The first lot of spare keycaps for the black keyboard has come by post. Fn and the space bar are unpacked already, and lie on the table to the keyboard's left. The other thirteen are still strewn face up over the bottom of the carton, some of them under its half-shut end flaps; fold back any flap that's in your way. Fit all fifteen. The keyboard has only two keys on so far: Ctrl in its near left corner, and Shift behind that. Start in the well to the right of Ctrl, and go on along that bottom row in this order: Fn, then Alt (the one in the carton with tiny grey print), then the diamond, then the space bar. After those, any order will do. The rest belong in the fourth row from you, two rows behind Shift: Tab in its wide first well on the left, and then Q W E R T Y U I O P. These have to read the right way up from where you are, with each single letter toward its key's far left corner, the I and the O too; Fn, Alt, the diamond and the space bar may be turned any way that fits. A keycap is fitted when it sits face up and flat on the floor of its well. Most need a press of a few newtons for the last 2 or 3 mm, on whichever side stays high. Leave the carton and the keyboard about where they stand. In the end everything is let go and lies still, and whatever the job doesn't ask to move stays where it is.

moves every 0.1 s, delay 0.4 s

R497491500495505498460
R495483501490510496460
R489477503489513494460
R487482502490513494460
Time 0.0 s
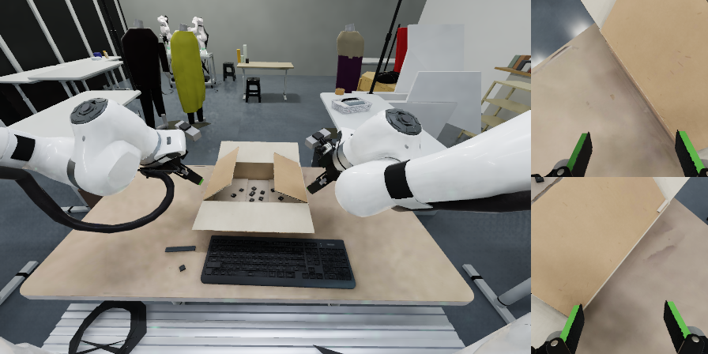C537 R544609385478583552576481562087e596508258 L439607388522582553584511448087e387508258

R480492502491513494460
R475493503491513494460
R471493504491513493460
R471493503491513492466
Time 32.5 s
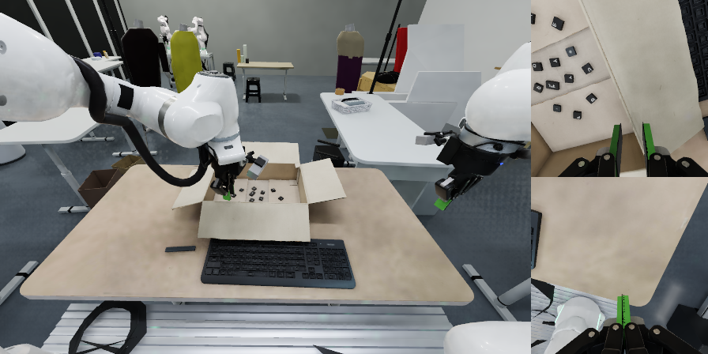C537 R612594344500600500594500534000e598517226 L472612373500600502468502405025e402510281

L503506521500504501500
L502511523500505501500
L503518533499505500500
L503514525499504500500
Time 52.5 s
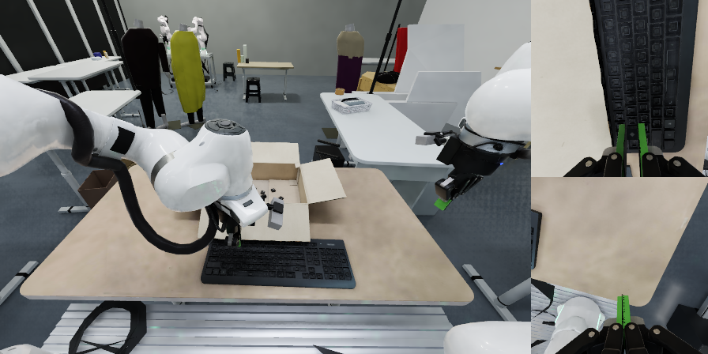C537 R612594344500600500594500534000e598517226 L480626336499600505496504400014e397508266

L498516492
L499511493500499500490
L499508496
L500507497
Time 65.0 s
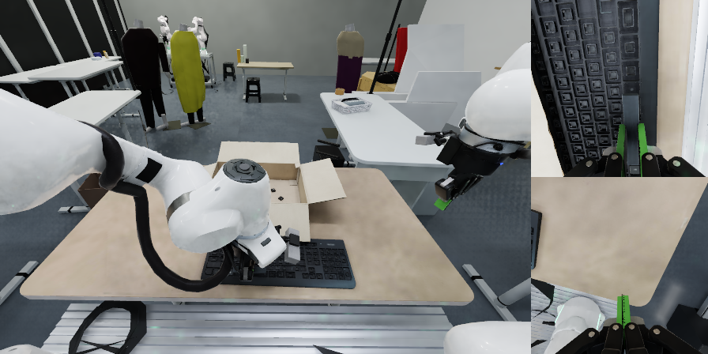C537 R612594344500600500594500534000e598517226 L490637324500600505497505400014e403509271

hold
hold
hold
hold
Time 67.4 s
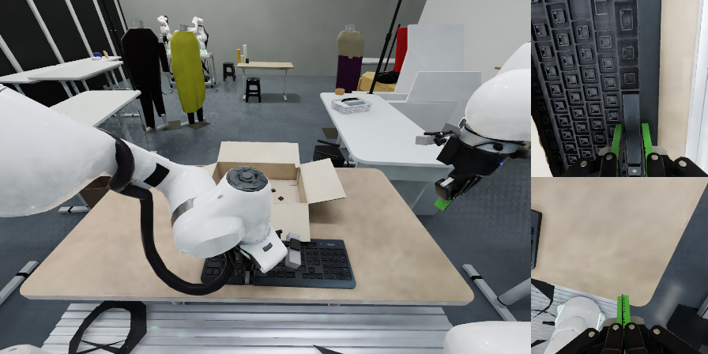C537 R612594344500600500594500534000e598517226 L491640324500600506497506400022e405510273

hold
L500501499499500500479
L500501499499500500479
L500503500500500500481
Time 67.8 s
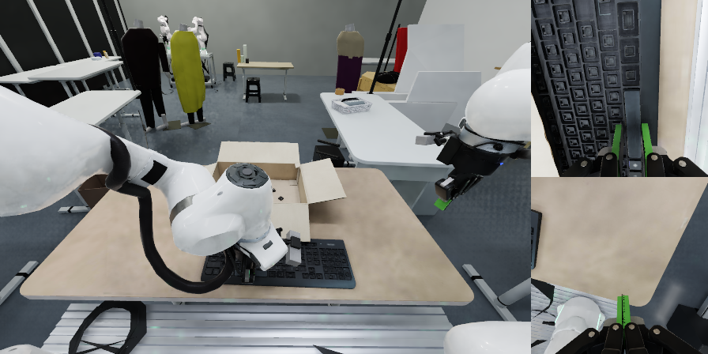C537 R612594344500600500594500534000e598517226 L490639324500600506497506400021e405509272

L501506501500500500492
L501508501
L500507501
L500503502
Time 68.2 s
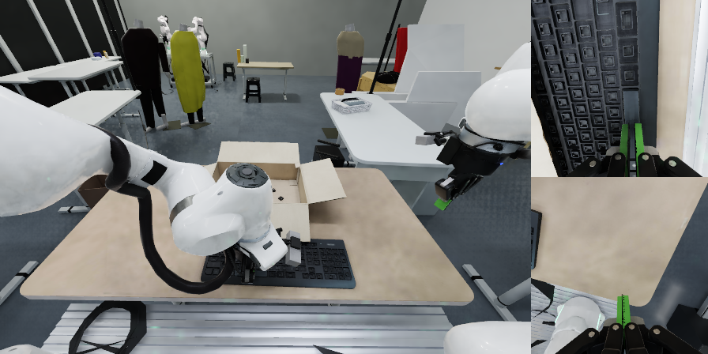C537 R612594344500600500594500534000e598517226 L490639324500600506497506400004e405509272

L500503501
L500503501
L500503501
L500503501
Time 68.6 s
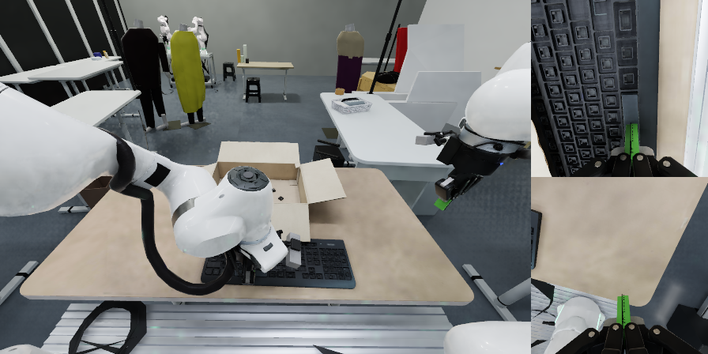C537 R612594344500600500594500534000e598517226 L491641324500600505497505400000e405510273

L500503501
L500503501
L500503501
L500504501
L500504501
L500504501
L500504501
L500504501
L500504501
L500504501
L500504501
L500504501
L500504501
L499483510500497500525
L499461519500494499525
L497459528499491500522
L497474527499489500512
L499490530499489500500
L500492521500493500500
L499487520499493500500
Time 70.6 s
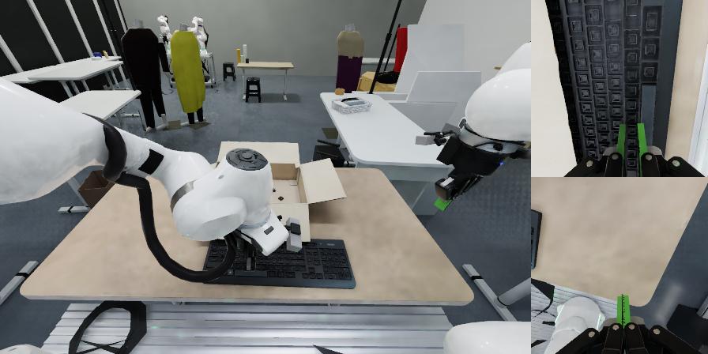C537 R612594344500600500594500534000e598517226 L490631330501600506504506400018e403509272

L499487524499490500500
L498484534499488500500
L499490523499493500500
L500490520500493500500
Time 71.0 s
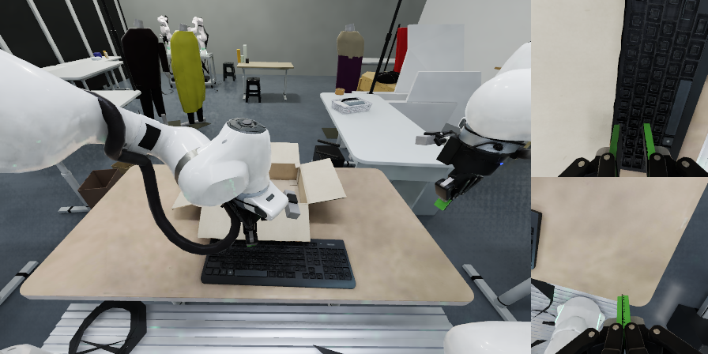C537 R612594344500600500594500534000e598517226 L490625340500600505518504402025e403509274

L499487525500490500500
L498483534499489500500
L499489522499493501500
L500494521500492501500
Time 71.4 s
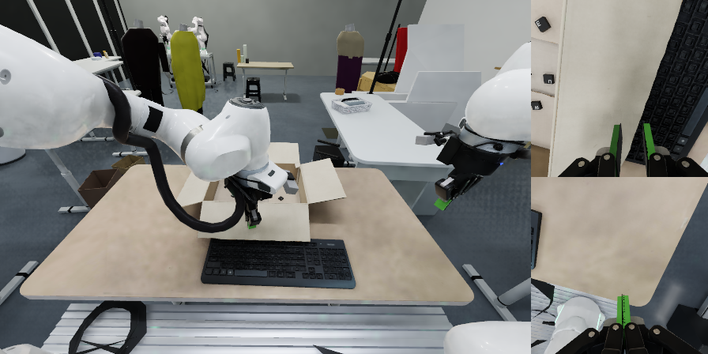C537 R612594344500600500594500534000e598517226 L490619351501600503531503405025e405510278

L499493527500489500500
L498491537499489500500
L498495525499493500500
L501500522500493501500
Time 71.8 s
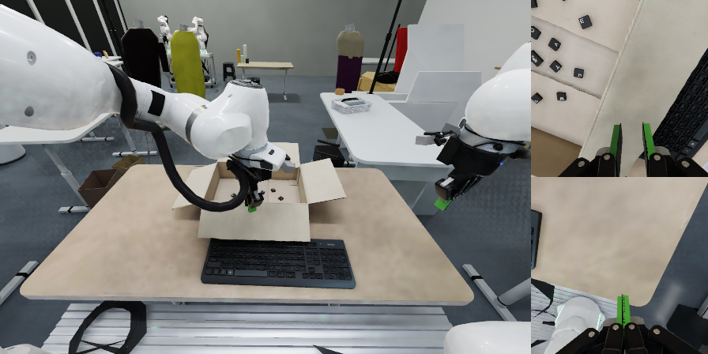C537 R612594344500600500594500534000e598517226 L489614362500600503544502410025e406511283

L499503527500489501500
L498504538499488500500
L499503526499493500500
L500508520500493500500
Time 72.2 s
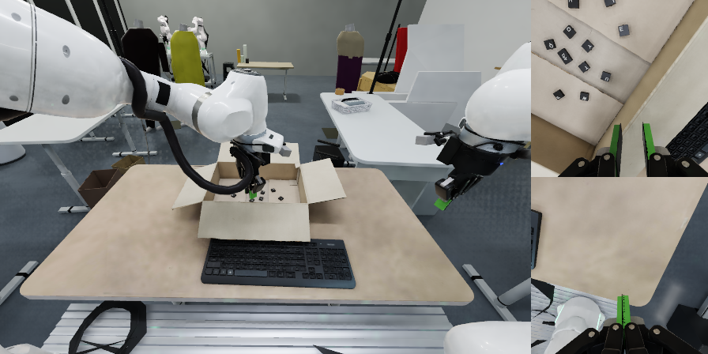C537 R612594344500600500594500534000e598517226 L489612373500600502556501417025e409514290

L500513522500490500500
L498520533500488500500
L500514524499492500500
L501512519500493501500
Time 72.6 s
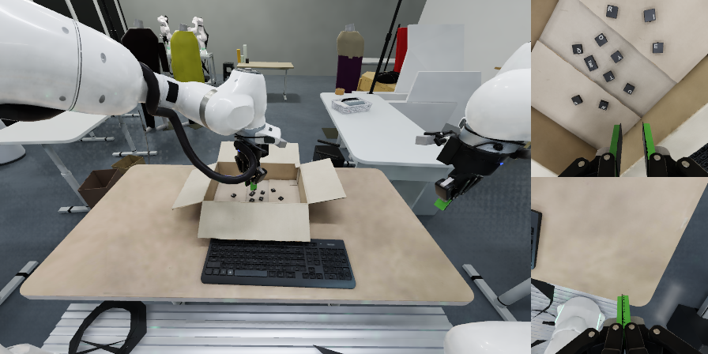C537 R612594344500600500594500534000e598517226 L488613385500600501567501426025e412518298

L500515521500491501500
L498522528500490500500
L500517522500493500500
L501513511500496500500
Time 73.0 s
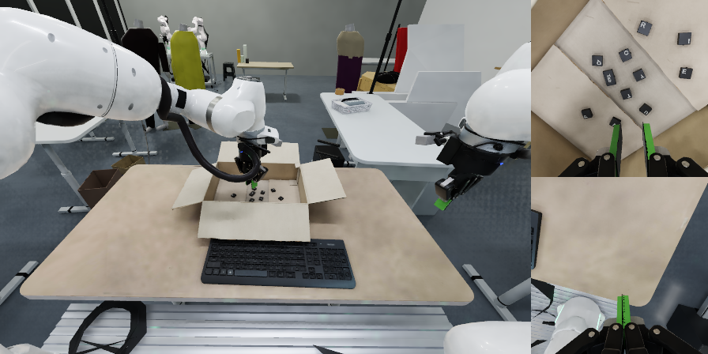C537 R612594344500600500594500534000e598517226 L488620395500600501577500437025e415523306

L501513505500497500500
L500518506
L500515507500498500500
L501509504
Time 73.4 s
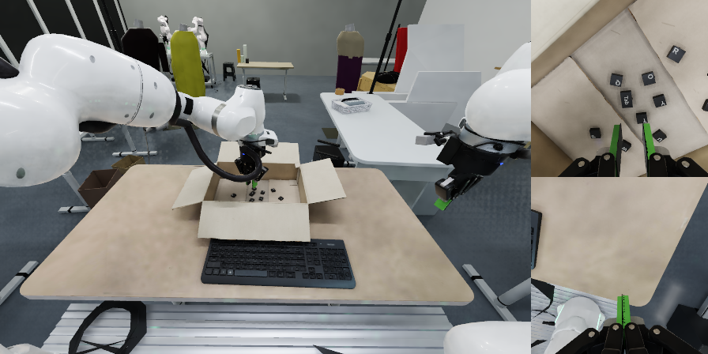C537 R612594344500600500594500534000e598517226 L488627404500600500584500446025e418529313

L500506503
L500507503500499500500
L500507504
L501507504500499500500
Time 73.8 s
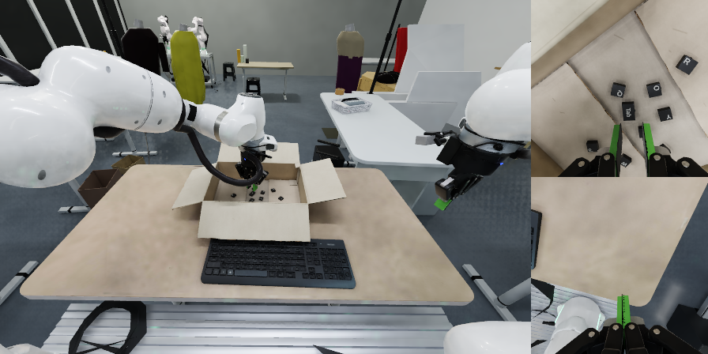C537 R612594344500600500594500534000e598517226 L488633406500600500586500448025e420531315

L501507503
L501504502501499500500
L500502501
hold
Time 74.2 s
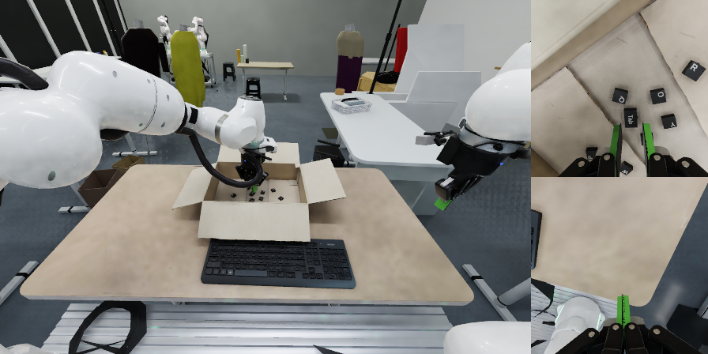C537 R612594344500600500594500534000e598517226 L487636407500600499586500449025e420532316

hold
hold
hold
L500503501
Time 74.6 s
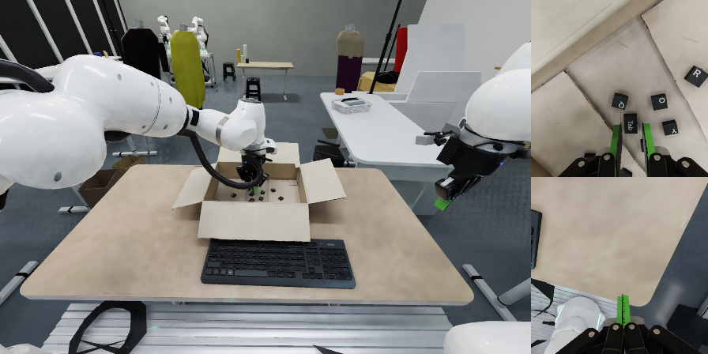C537 R612594344500600500594500534000e598517226 L488638407500600500587500450025e421533317

L500506501
L500508501
L500509501
L500508501
L500506501
L500503501
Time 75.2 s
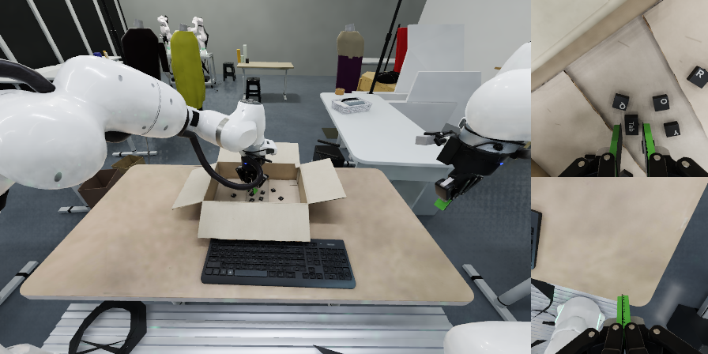C537 R612594344500600500594500534000e598517226 L488639407500600500587500450025e421533317

hold
hold
hold
L501500501500500500475
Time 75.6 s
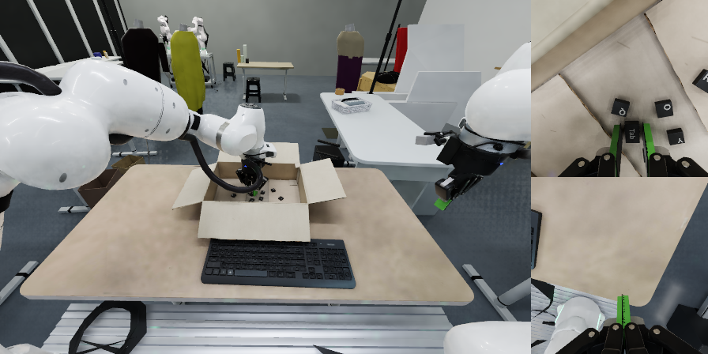C537 R612594344500600500594500534000e598517226 L487642407500600500587500450025e421534318

L501500501500500500475
L500500500500500500478
L500501500499500500486
L500500500499500500486
L500500500500500500486
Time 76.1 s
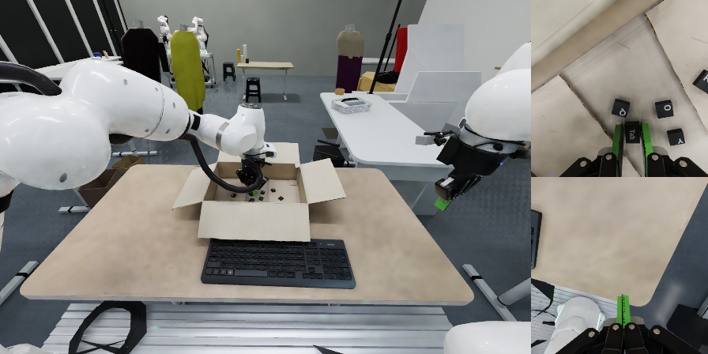C537 R612594344500600500594500534000e598517226 L488642407500600500587500450018e421534318

L499477498500499500490
L499453496500497500490
L495450487500490500490
L493467480500484500490
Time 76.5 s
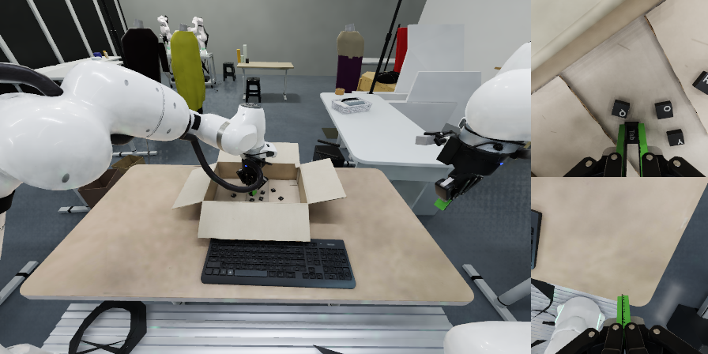C537 R612594344500600500594500534000e598517226 L488642408500600500587500450014e421534317

L493488477500482500490
L494487478500482499490
L493482478501482499490
L492484477501482500490
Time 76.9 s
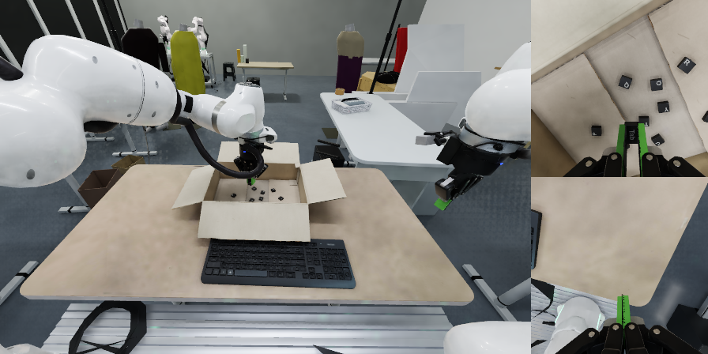C537 R612594344500600500594500534000e598517226 L486625405499600500592501460014e418528312

L493485478501482500490
L494485478500482499490
L492485478500482499490
L491486477500482500490
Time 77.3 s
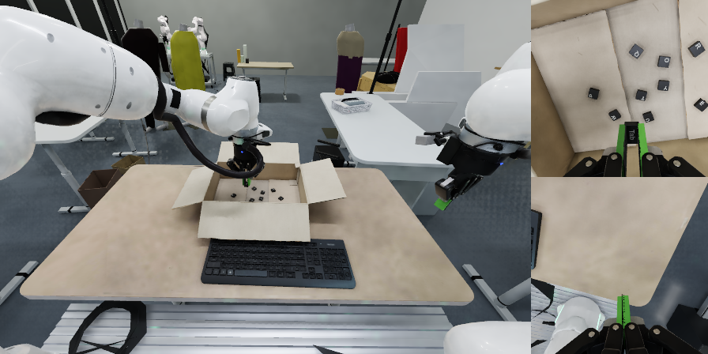C537 R612594344500600500594500534000e598517226 L483620396500600501599500487014e414521303

L493491476501482500490
L493495475501482500490
L491499474501482499490
L490499474501482499490
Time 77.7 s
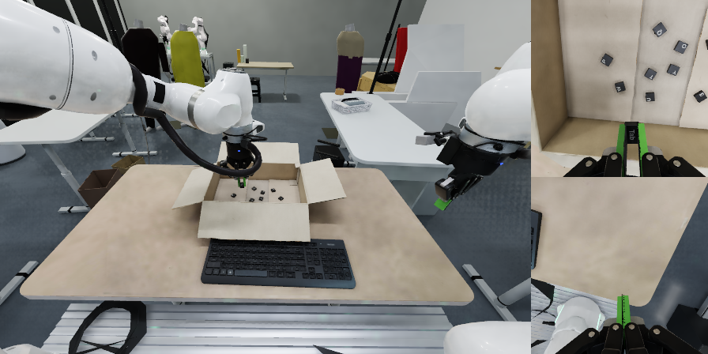C537 R612594344500600500594500534000e598517226 L480613387500600501599500515014e410516295

L491499474501482499490
L492500474501483499490
L493504475500483499490
L492507476500482499490
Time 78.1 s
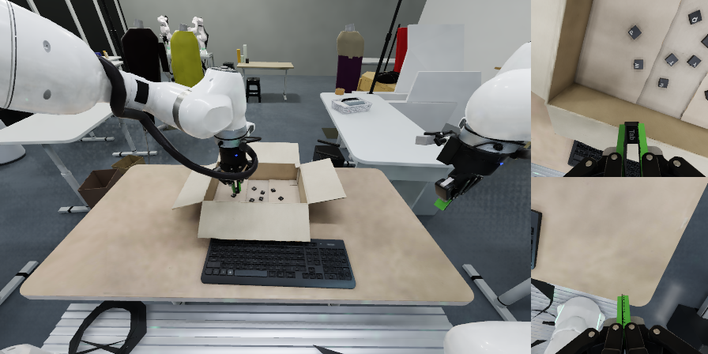C537 R612594344500600500594500534000e598517226 L476612377500600502591499542014e405512286

L493511477501482499490
L494513478501482499490
L493515477501482499490
L493514479501482499490
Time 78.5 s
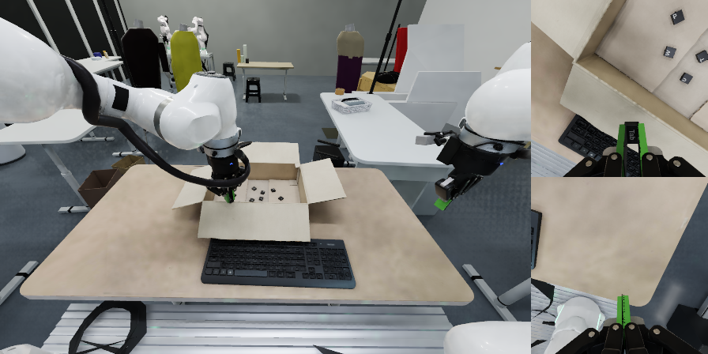C537 R612594344500600500594500534000e598517226 L472612367500600502576499564014e399509277

L493514479501482499490
L493514479501482499490
L493514479501482499490
L493514478501482499490
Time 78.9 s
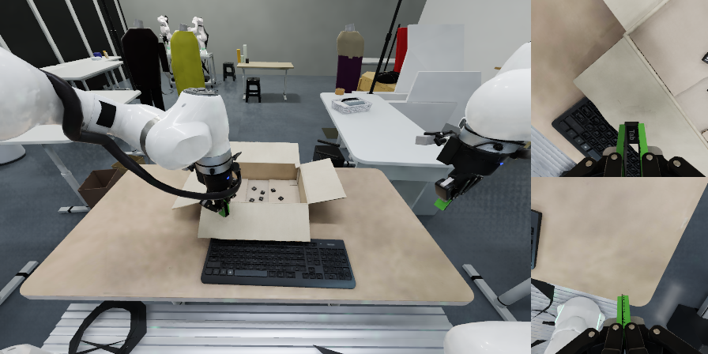C537 R612594344500600500594500534000e598517226 L469618358500600503556497583014e396508271

L493514478501482499490
L493514480501483499490
L496508488501490499490
L498509494501495500490
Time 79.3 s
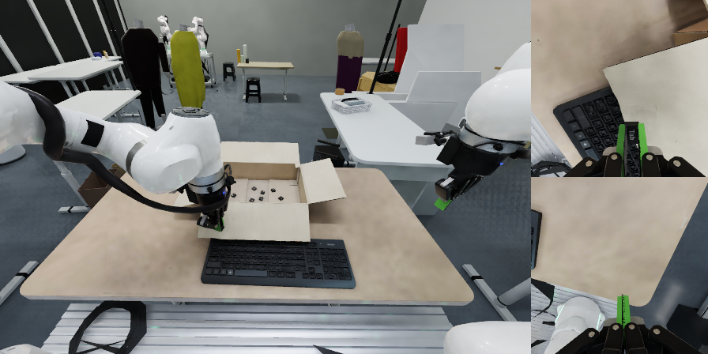C537 R612594344500600500594500534000e598517226 L465625349500600504531496595014e393508265

L499511497500496500490
L499514496500497500490
L500511498501497499490
L500508498
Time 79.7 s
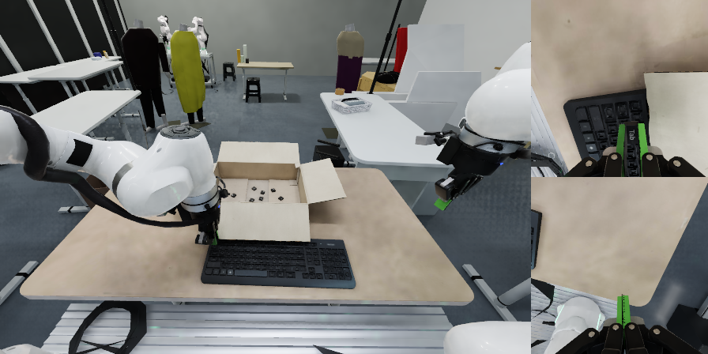C537 R612594344500600500594500534000e598517226 L463630342500600505511495599014e391508261

L500507497500498500490
L500507498
L501506499500498500490
L500507498
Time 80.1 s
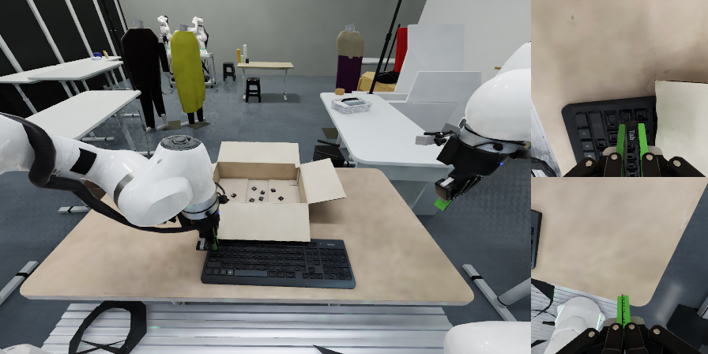C537 R612594344500600500594500534000e598517226 L462634341500600505507495600014e392508262

L500505498500498500490
hold
hold
hold
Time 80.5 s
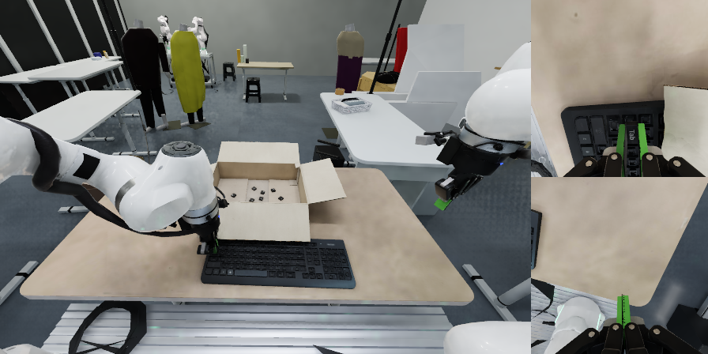C537 R612594344500600500594500534000e598517226 L462637340500600505504495600014e393508263

hold
L501501501
L501503501
L501504500
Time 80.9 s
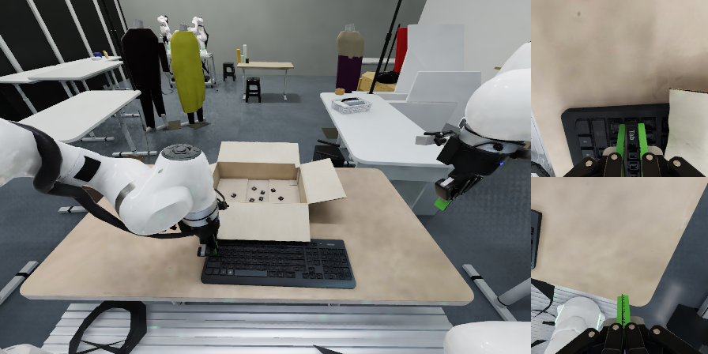C537 R612594344500600500594500534000e598517226 L462638339500600505503495600014e393508263

L500504500
L500504500
L499505500
L499505500
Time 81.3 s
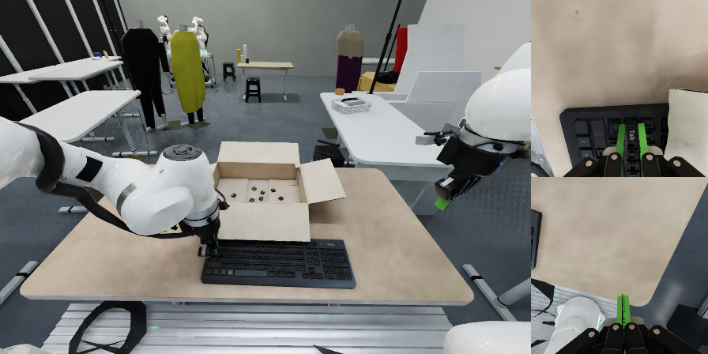C537 R612594344500600500594500534000e598517226 L462639340500600505503495600014e394508264

L499505500
L499505500
L499505500
L499505500
L499505500
L499505500
L499505500
L499501500
L499497500
L498497500
L497497499
L498500499
L498502499
L499504500
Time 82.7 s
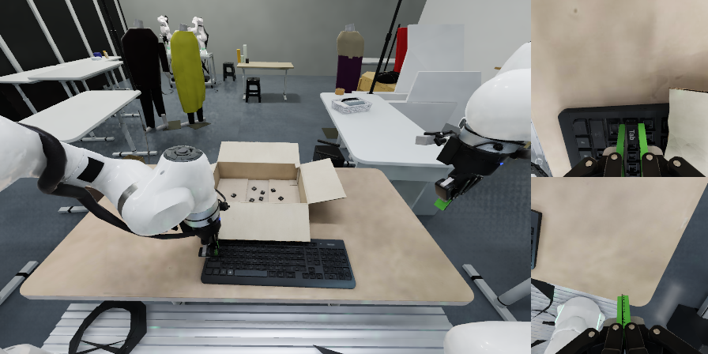C537 R612594344500600500594500534000e598517226 L463639340500600505502495600014e394508264

L500506500
L500505500
L499502501
hold
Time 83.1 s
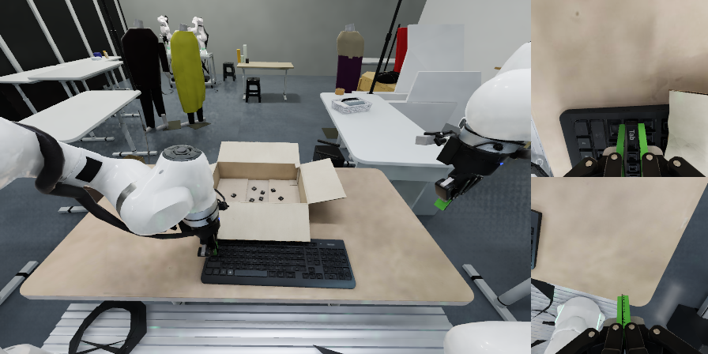C537 R612594344500600500594500534000e598517226 L462639340500600505502495600014e394508264

hold
L499499501501500500514
L499497501501500500508
L499495500501500500508
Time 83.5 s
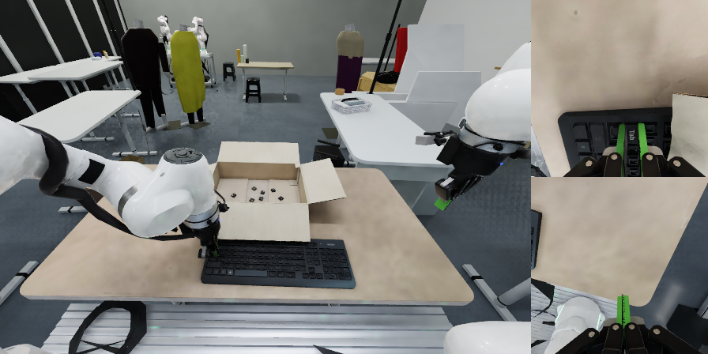C537 R612594344500600500594500534000e598517226 L462640339500600505502495600014e395508265

L500493499
L499495498
L500498498
hold
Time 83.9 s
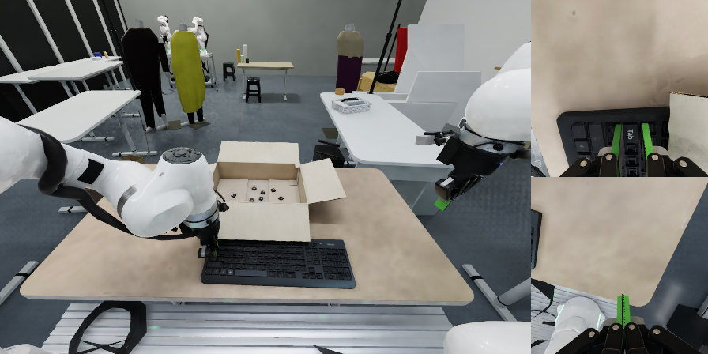C537 R612594344500600500594500534000e598517226 L462640340500600505503495600022e394508264

hold
hold
hold
hold
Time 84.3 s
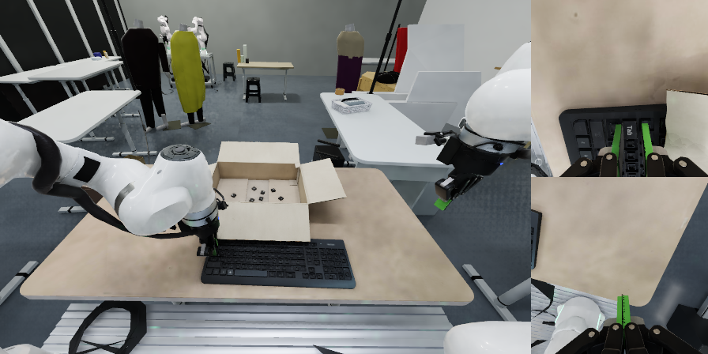C537 R612594344500600500594500534000e598517226 L462638340500600506503494600022e394508263

L501500499499500500478
L501500500499500500478
L501503501500501500481
L500506501500501500492
L499507501
L499506501
L499503501
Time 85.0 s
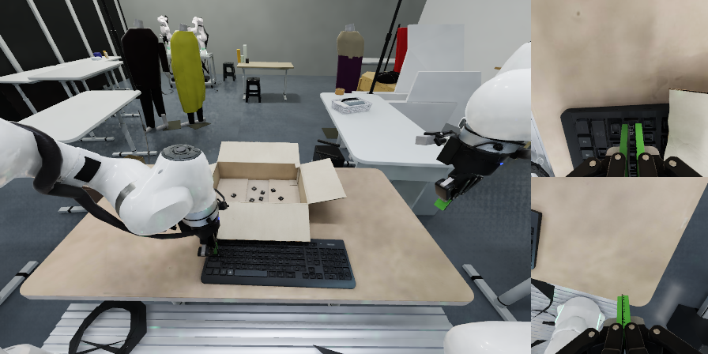C537 R612594344500600500594500534000e598517226 L462638339500600505503495600004e394508263

L499503501
L499503501
L499503501
L499503501
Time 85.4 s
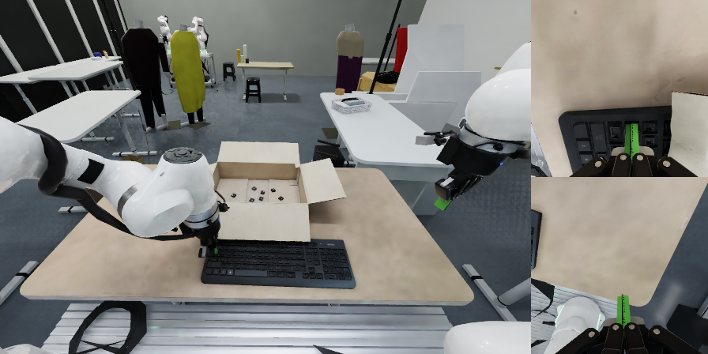C537 R612594344500600500594500534000e598517226 L462640339500600505503495600000e394508264

L499503501
L499503501
L499503501
L499504501
L499505501
L499505501
L499504501
L499504501
L499504501
L499504501
L499504501
L499504501
L499504501
L499505501
L499506501
L499506501
L499506501
L499506501
L499506501
L499506501
L499506501
L499506501
L499506501
L500487504500504500525
L501467507500509500525
L502466510500514501522
L503480509499518501512
L504497512499518501500
L503494515500518501500
L504489513500518501500
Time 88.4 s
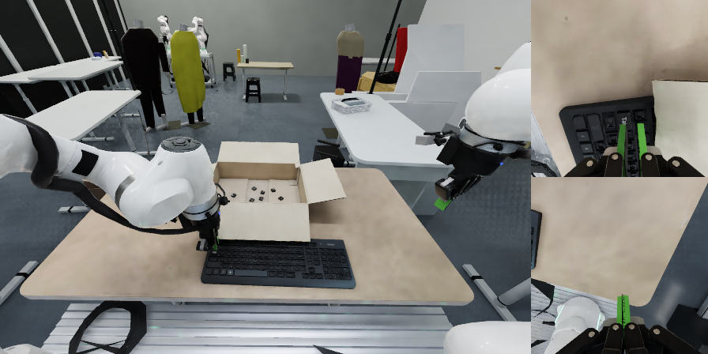C537 R612594344500600500594500534000e598517226 L463632342500600506513494599018e393508263

L503490510499518501500
L503492512499518501500
L503491513500518501500
L504490512500518501500
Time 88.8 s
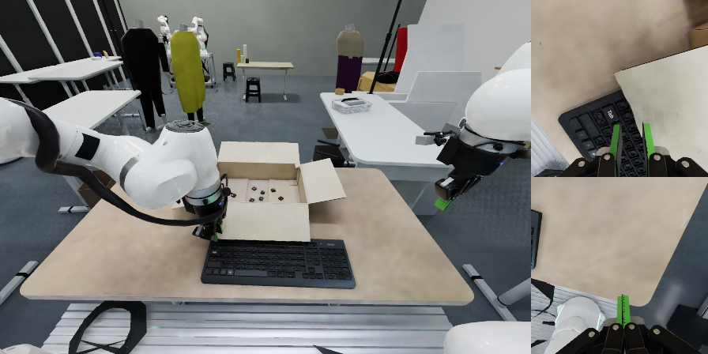C537 R612594344500600500594500534000e598517226 L465628346500600505540495592025e393508264

L503490512500518501500
L503491513499518502500
L503491513499518502500
L504491513499518501500
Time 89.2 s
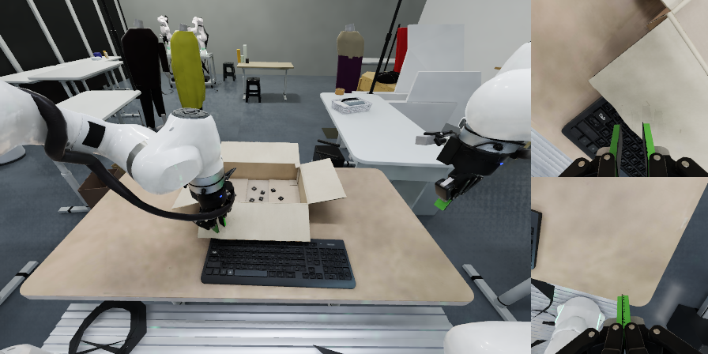C537 R612594344500600500594500534000e598517226 L466624351501600505564496577025e394508267

L503491512500518500500
L503491512500518501500
L503490512500518501500
L504490513499518501500
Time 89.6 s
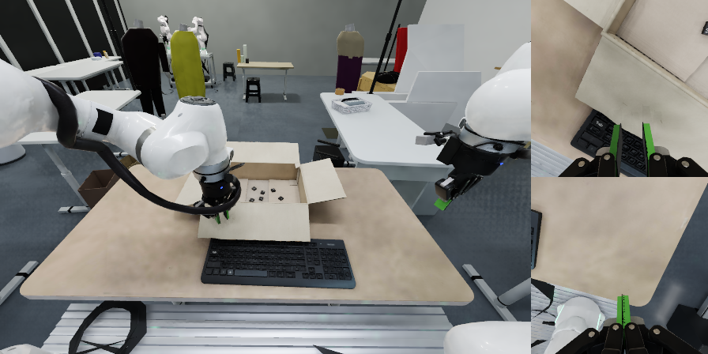C537 R612594344500600500594500534000e598517226 L468620356500600504582498557025e395508270

L503491512499518501500
L503491512499518501500
L503491512500519501500
L503492514500519501500
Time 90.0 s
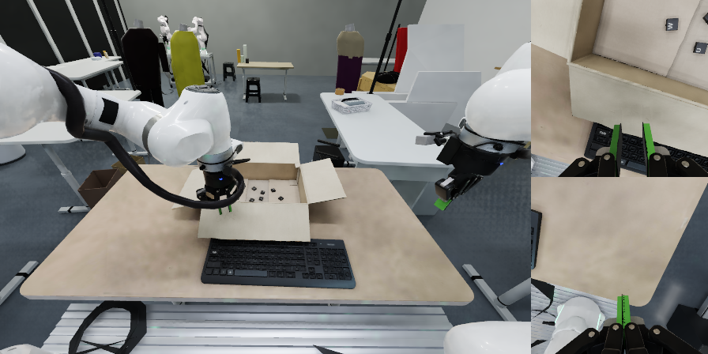C537 R612594344500600500594500534000e598517226 L470616361500600504595498532025e397509273

L504495514500518501500
L504498515499518501500
L504499515499518501500
L504499515500518501500
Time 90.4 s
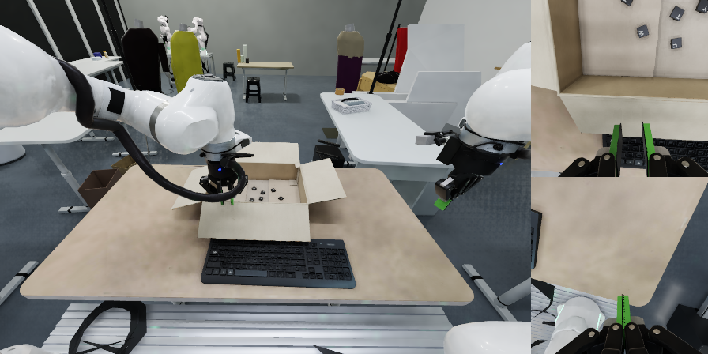C537 R612594344500600500594500534000e598517226 L471612366500600503600500503025e399509277

L505499515500518501500
L504500515500518501500
L504500516499518501500
L503499516499518501500
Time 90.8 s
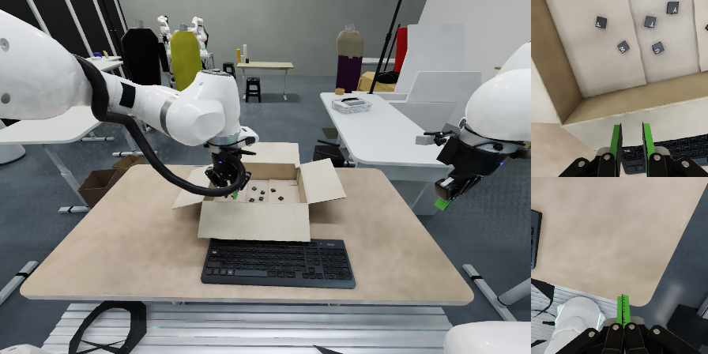C537 R612594344500600500594500534000e598517226 L474612372500600503597501476025e402510281

L503499516500518501500
L504499516500518500500
L504500515500518500500
L504502515499518501500
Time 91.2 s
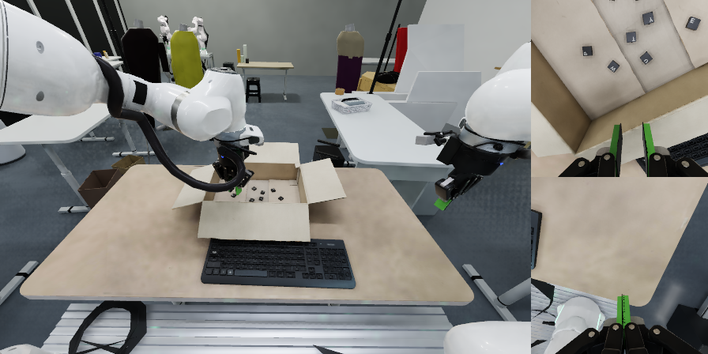C537 R612594344500600500594500534000e598517226 L476612377500600503586501450025e405512286

L504504514499518501500
L504506515499518501500
L503506515500518500500
L503506514500518500500
